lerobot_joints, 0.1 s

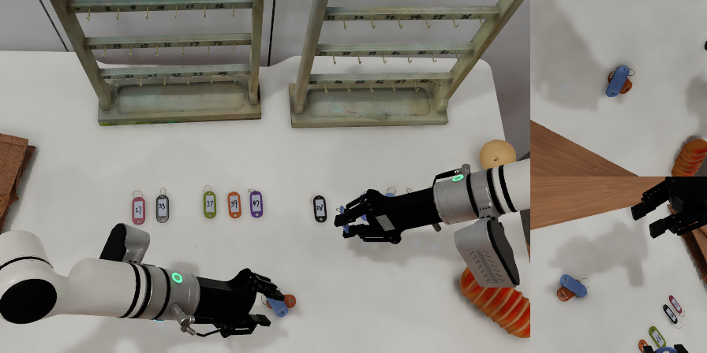R joints 34 85 -104 -50 107 86 -159, 343 -148 170, -3 77 -64, 48 57 67, 21. L joints -30 -91 135 100 -83 -44 268, 231 -33 163, -3 -74 -67, 76 -46 47, 36. Camera 151 3 866, 36 -5 -93, -2 -100 4
{"right_j1.pos": 34.3, "right_j2.pos": 85.1, "right_j3.pos": -104.0, "right_j4.pos": -50.1, "right_j5.pos": 107.4, "right_j6.pos": 85.8, "right_j7.pos": -158.8, "right_grip.pos": 33, "left_j1.pos": -29.7, "left_j2.pos": -91.0, "left_j3.pos": 134.8, "left_j4.pos": 99.7, "left_j5.pos": -82.7, "left_j6.pos": -44.0, "left_j7.pos": 268.1, "left_grip.pos": 58}

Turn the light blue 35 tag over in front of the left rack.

{"right_j1.pos": 36.1, "right_j2.pos": 85.7, "right_j3.pos": -105.9, "right_j4.pos": -49.7, "right_j5.pos": 103.4, "right_j6.pos": 82.2, "right_j7.pos": -160.9, "right_grip.pos": 25, "left_j1.pos": -35.0, "left_j2.pos": -92.9, "left_j3.pos": 137.6, "left_j4.pos": 98.9, "left_j5.pos": -76.0, "left_j6.pos": -44.8, "left_j7.pos": 260.7, "left_grip.pos": 59}
